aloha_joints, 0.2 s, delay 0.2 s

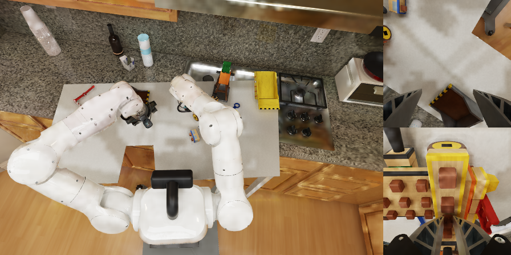R joints -134 98 111 -74 48 4 59, 558 -153 124, 30 -40 -87, 80 60 1, 13. L joints -68 -50 46 -110 -31 -6 -69, 418 138 225, 33 -5 -94, -52 83 -22, 66. Camera -117 -39 1085, 48 -3 -88, -3 -100 2
[-1.194, -0.866, 0.797, -1.912, -0.533, -0.112, -1.201, 0.77, -2.336, 1.710, 1.937, -1.292, 0.842, 0.073, 1.024, 0.15]

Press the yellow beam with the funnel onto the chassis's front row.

[-1.194, -0.866, 0.797, -1.912, -0.533, -0.112, -1.201, 0.78, -2.348, 1.706, 1.937, -1.297, 0.835, 0.083, 1.013, 0.00]
